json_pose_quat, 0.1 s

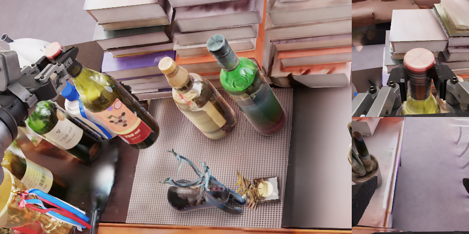R 409 -226 151, 78 9 -62, 14 -99 4, 100. L 491 315 392, 90 3 -44, 2 -100 -2, 27. Camera 155 -212 859, 37 50 -78, 22 -87 -45
{"right": {"position": [0.409, -0.226, 0.151], "rotation": [0.014, -0.897, -0.069, -0.435], "gripper": 0.100}, "left": {"position": [0.491, 0.315, 0.392], "rotation": [0.015, -0.850, -0.004, -0.527], "gripper": 0.027}}

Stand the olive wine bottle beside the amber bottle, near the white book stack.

{"left": {"position": [0.526, 0.341, 0.348], "rotation": [0.036, -0.842, -0.058, -0.536], "gripper": 0.000}}
